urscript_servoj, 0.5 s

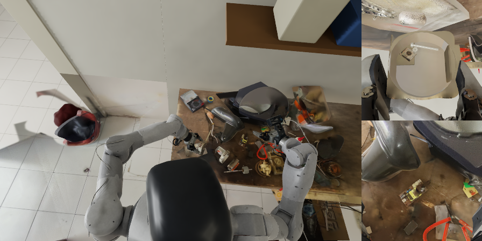R joints -96 -36 123 -106 -19 -25 70, 458 -439 229, 76 33 -56, 39 -92 -1, 126. L joints 21 -80 5 -63 -132 51 5, 394 -115 59, -23 -67 -71, 92 -39 7, 75. Camera 27 9 1152, 44 0 -90, 3 -100 2
servoj([-1.6688, -0.6291, 2.1452, -1.8429, -0.3314, -0.4421, 1.2215]) # right
rq_move(0) # right
servoj([0.3632, -1.4008, 0.0883, -1.1008, -2.2995, 0.8949, 0.0809]) # left
rq_move(103) # left

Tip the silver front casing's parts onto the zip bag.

servoj([0.4272, -1.3612, 0.1103, -0.9906, -2.2363, 0.9136, -0.2717]) # left
rq_move(138) # left
